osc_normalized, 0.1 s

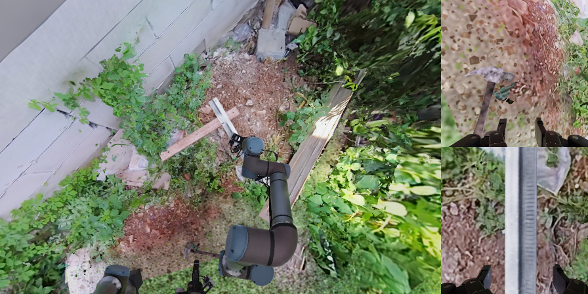R 629 -469 131, 16 9 -98, -30 95 4, 75. L 66 -66 210, 46 -10 -88, 84 -27 47, 37. Camera 528 -310 1507, 8 -3 -100, -25 -97 0

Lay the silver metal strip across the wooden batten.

[0.000, 0.000, 0.000, 0.000, 0.000, 0.000, -0.73, -0.043, -0.043, -0.084, 0.024, -0.003, -0.045, 0.15]
